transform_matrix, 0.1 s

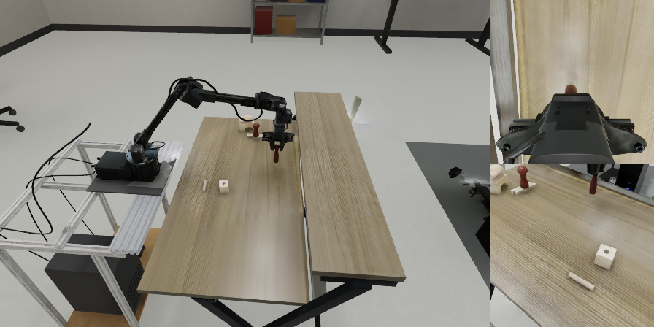R 432 75 88, -2 0 -100, -100 -4 2, 17. Camera 399 -737 671, -7 77 -63, 100 8 -1
matrix: 0.045 -0.999 -0.021 0.432 -0.999 -0.045 -0.001 0.075 0.000 0.021 -1.000 0.088; gripper: 0.017

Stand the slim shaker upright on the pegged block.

matrix: 0.043 -0.999 0.009 0.434 -0.999 -0.043 0.003 0.075 -0.003 -0.009 -1.000 0.100; gripper: 0.000
